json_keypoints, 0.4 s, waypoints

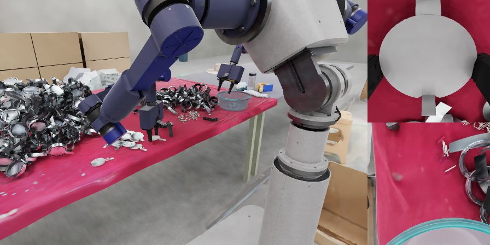R 522 -339 145, -3 43 -90, 100 4 -1, 74. L 443 190 30, 0 0 -100, -55 83 0, 55. Camera -404 652 483, 74 -56 -38, -60 -80 -1
{"right": {"points": [525.0, -391.2, 252.9, 474.8, -341.3, 145.2, 568.6, -337.2, 144.3]}, "left": {"points": [443.8, 190.2, 149.7, 422.8, 221.4, 29.8, 464.1, 159.0, 29.7]}}

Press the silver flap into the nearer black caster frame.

{"right": {"points": [497.8, -318.2, 244.1, 444.7, -229.3, 167.2, 538.8, -224.0, 166.1]}, "left": {"points": [459.0, 196.9, 213.5, 424.6, 180.0, 95.9, 466.8, 138.4, 104.9]}}
